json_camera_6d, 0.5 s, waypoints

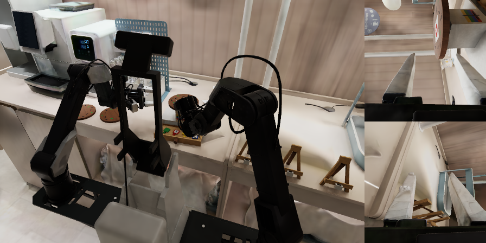R 149 -17 842, 62 -18 76, 44 -73 -53, 46. L -107 -108 982, 100 5 0, -4 79 61, 59. Camera 652, 0 -81 -59
{"right": {"position": [0.149, -0.017, 0.842], "rotation": [-0.649, -0.661, 0.376, 0.436, -0.728, -0.529], "gripper": 0.046}, "left": {"position": [-0.107, -0.108, 0.982], "rotation": [-0.029, 0.609, -0.793, -0.044, 0.792, 0.610], "gripper": 0.059}}

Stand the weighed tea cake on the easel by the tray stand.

{"right": {"position": [-0.014, -0.043, 0.917], "rotation": [-0.856, -0.303, 0.419, -0.002, -0.808, -0.589], "gripper": 0.040}, "left": {"position": [-0.107, -0.107, 0.982], "rotation": [-0.029, 0.605, -0.796, -0.046, 0.795, 0.605], "gripper": 0.060}}
